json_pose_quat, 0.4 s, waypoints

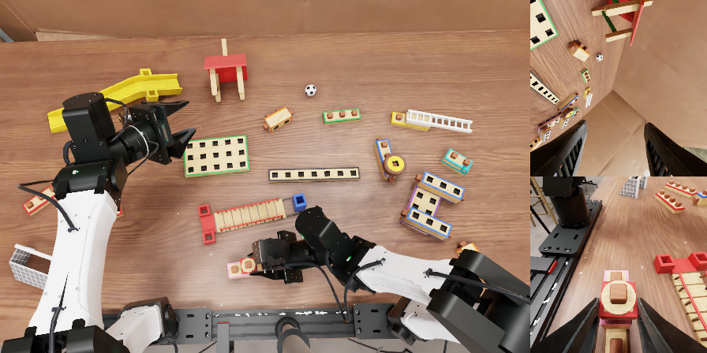R 118 56 71, -9 87 -48, 99 11 1, 31. L 371 177 251, 64 -64 -43, 64 14 75, 53. Camera 27 32 872, 34 0 -94, -2 -100 -1
{"right": {"position": [0.118, 0.056, 0.071], "rotation": [0.378, -0.572, -0.642, -0.344], "gripper": 0.031}, "left": {"position": [0.371, 0.177, 0.251], "rotation": [0.531, 0.655, 0.535, 0.053], "gripper": 0.053}}

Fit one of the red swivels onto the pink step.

{"right": {"position": [0.117, 0.054, 0.073], "rotation": [0.381, -0.571, -0.637, -0.350], "gripper": 0.000}, "left": {"rotation": [0.530, 0.656, 0.535, 0.053]}}
